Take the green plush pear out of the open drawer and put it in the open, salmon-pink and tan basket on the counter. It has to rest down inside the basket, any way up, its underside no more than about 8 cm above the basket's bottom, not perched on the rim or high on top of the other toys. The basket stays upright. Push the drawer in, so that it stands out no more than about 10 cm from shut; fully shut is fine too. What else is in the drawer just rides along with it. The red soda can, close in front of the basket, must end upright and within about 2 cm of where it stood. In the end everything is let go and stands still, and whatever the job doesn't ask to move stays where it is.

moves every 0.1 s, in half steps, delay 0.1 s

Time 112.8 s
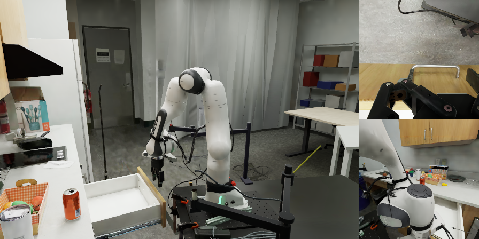C514 R465687584497600498544500410088e519528547

R494502502
hold
R503498498
R503496498
R504496499
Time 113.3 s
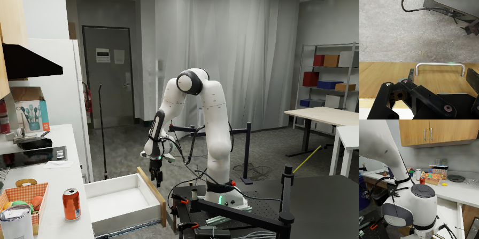C514 R464687585497600499544500410088e517528547

R504496499
R504496499
R504496499
R503496498
R503496498
R503496498
R503496498
R502496496
R502496496
R500496497
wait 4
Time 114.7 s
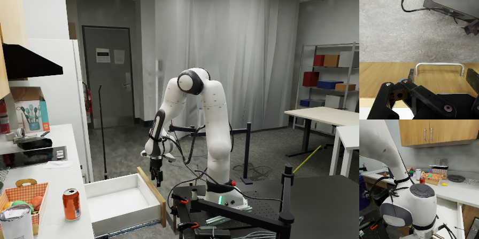C514 R464687584497600498544500410088e518528547

hold
R491502494
R483500490
R473500487498500501500
R465500486
R459500485
R456500483
R446502477497504502500
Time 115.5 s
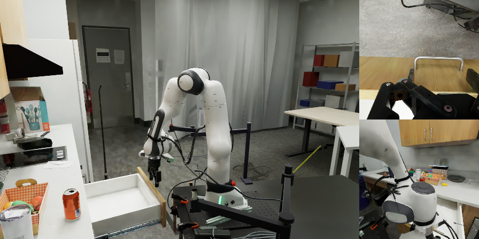C514 R461686582496600498546500411088e517528546

R440506474497504502500
R421508466496504505500
R400508457496502505500
R377510446497502507500
R360510439496500508500
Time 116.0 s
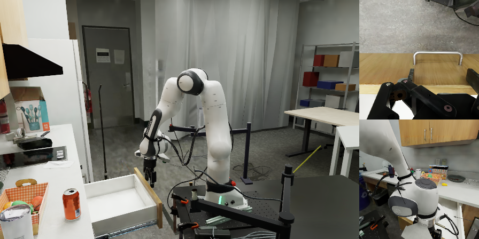C514 R452685577494600496544499410088e514529545

R344512430496500508500
R336514426494500509500
R332516424495502511500
R331518422495502511500
R332520424494502509500
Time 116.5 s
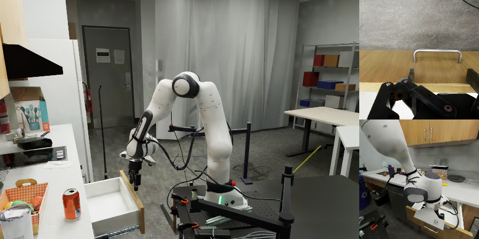C514 R429684566488599495545500411088e506533542

R333522423493502510500
R333522423493502510500
R333524423493502510500
R335524422493502510500
R336526423493502510500
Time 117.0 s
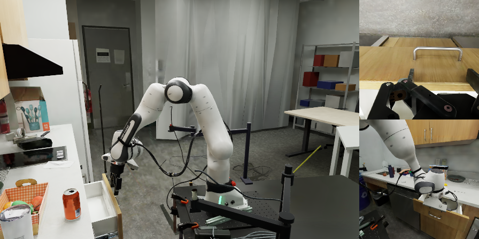C514 R405683554483598492545501411088e496540539

R347528428493502507500
R358528433493502507500
R375530440495502506500
R390530446495502504500
R408532455
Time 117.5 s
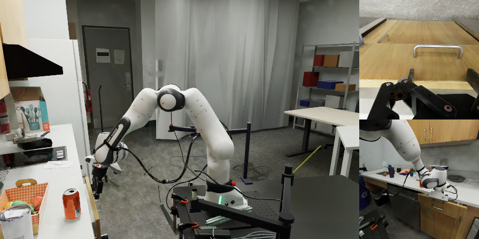C514 R384683544478597489545500411088e488548536

R424534463
R446534473
R463534483
R488524494
R505512504
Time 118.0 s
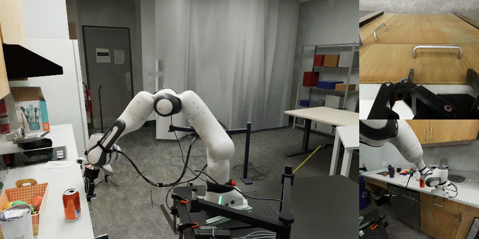C514 R377683541478597488544499410089e485551535

R533496515
R561480530
R579474537
R587470538
R577478528
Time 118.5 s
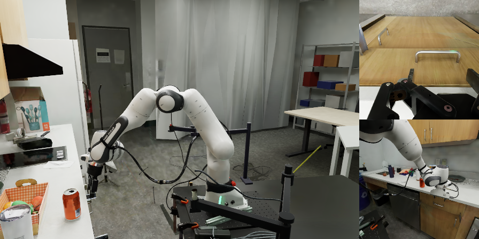C514 R384678546478597488544499410089e489547536

R564488518
R545500507
R527510500
R516516498
R509520499
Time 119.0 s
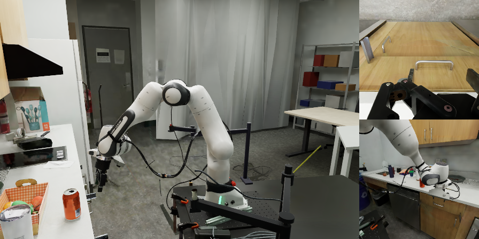C514 R391674548479597488544498410089e495541538

R506520498
R503518498
R502516496
R500512497
R497510500
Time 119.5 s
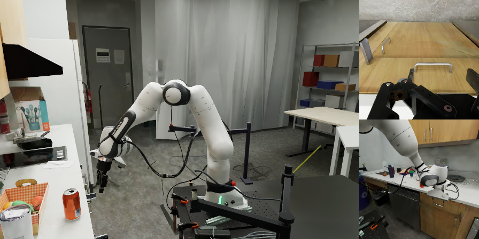C514 R392676548478597488544499410089e495541538

R496508501
R496506501
R494504499
R494504499
R494502499
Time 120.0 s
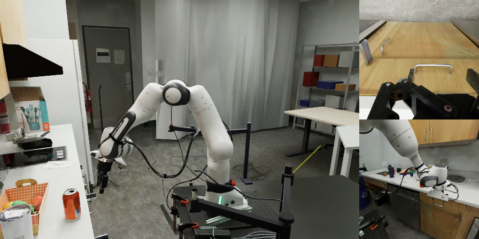C514 R393677548478597488544499410089e495541539

R494500499
R493500500
R494498499
R496500501
hold
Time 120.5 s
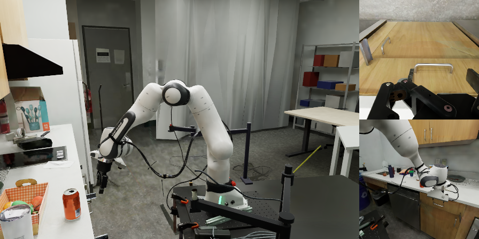C514 R392677548477597488544499410089e495541539

hold
hold
hold
hold
hold
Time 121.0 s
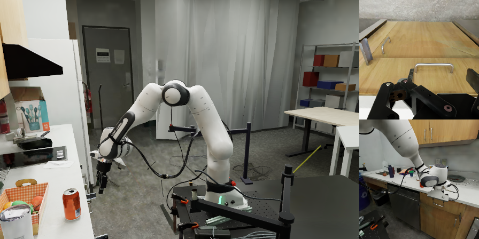C514 R392677548478597488544499410089e494542539

hold
hold
hold
hold
hold
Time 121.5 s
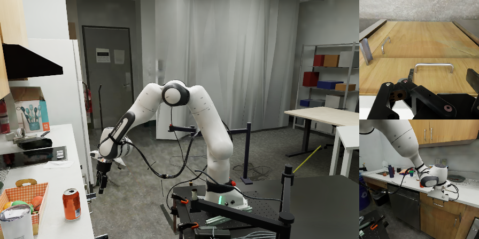C514 R392677548478597488544499410089e494542539

hold
hold
hold
hold
hold
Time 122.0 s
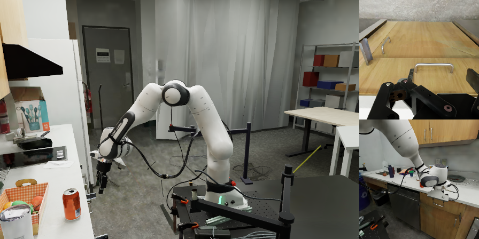C514 R392677548478597488544499410089e494542539

done
